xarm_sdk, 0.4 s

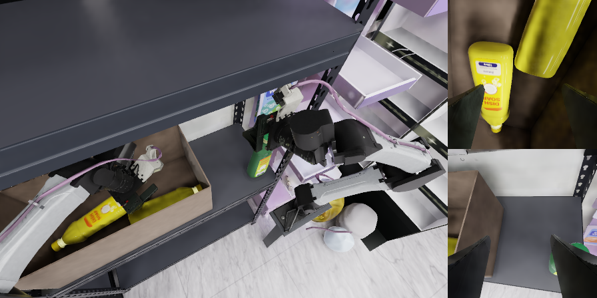R 199 -271 338, 95 18 -27, 13 -97 -19, 68. L 261 123 165, 17 -20 -96, -95 -30 -11, 87. Camera -86 -22 800, 48 -26 -84, -47 -88 0
right.set_servo_cartesian([198.8, -270.7, 337.5, -144.7, -70.8, -26.2])
right.set_gripper_position(661)
left.set_servo_cartesian([261.0, 122.9, 165.0, -173.7, -14.0, -74.2])
left.set_gripper_position(850)

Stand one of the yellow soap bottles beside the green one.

right.set_servo_cartesian([173.5, -245.9, 333.2, -149.1, -74.5, -3.9])
right.set_gripper_position(668)
left.set_servo_cartesian([245.8, 82.7, 127.9, -177.6, -10.1, -85.7])
